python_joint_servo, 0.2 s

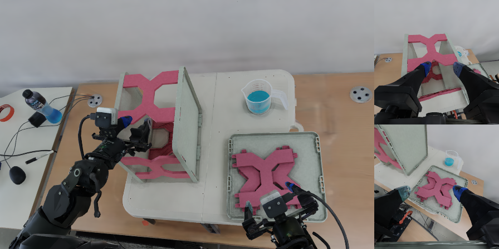R joints -43 31 13 115 16 23 -3, 228 -177 192, 81 40 -43, 49 -87 11, 93. L joints -13 -47 21 124 -49 30 40, 360 137 315, 89 -22 -40, -19 -97 12, 51. Camera -3 -203 993, 44 27 -86, 14 -96 -23
right.servo_j([-0.759, 0.540, 0.234, 1.999, 0.285, 0.401, -0.045])
right.gripper.move(0.093)
left.servo_j([-0.219, -0.820, 0.359, 2.164, -0.863, 0.529, 0.690])
left.gripper.move(0.051)

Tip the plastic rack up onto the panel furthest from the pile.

left.servo_j([-0.489, -0.646, 0.585, 2.036, -0.686, 0.683, 0.870])
left.gripper.move(0.050)
